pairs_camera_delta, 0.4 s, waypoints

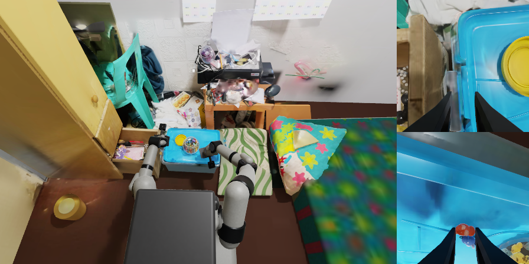R 52 147 1460, -10 23 97, -96 23 -15, 21. L -232 52 1459, 7 -2 100, 99 12 -6, 24. Camera 1327, 0 -54 -84

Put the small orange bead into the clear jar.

R: position x=-2 y=-19 z=-34 rotation rx=+0.3 ry=+3.1 rz=+4.5 grip=-15 | L: position x=+3 y=-3 z=-1 rotation rx=+0.8 ry=+0.7 rz=+0.1 grip=+1
